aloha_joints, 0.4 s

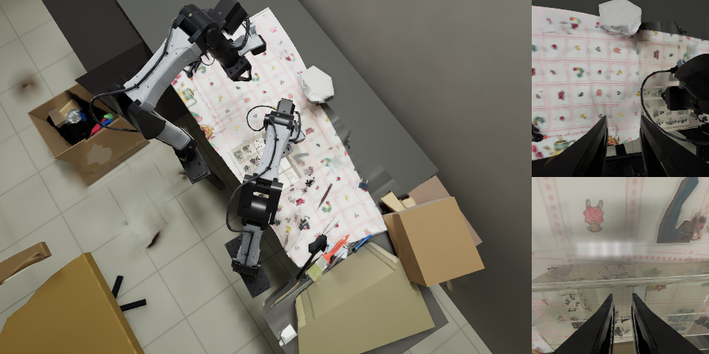R joints 46 127 103 -69 0 45, 288 70 44, -4 -3 -100, 2 -100 3, 21. L joints 17 83 94 -83 15 13, 291 276 263, 37 -15 -92, -1 -99 16, 37. Camera 119 -153 1016, 9 16 -98, 87 -50 0
[0.301, 1.445, 1.637, -1.440, 0.256, 0.232, 0.38, 0.806, 2.221, 1.806, -1.206, -0.008, 0.781, 0.22]

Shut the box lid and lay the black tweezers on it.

[0.385, 1.685, 1.546, -1.398, 0.624, 0.352, 0.37, 0.726, 2.122, 1.823, -1.280, -0.007, 0.615, 0.23]
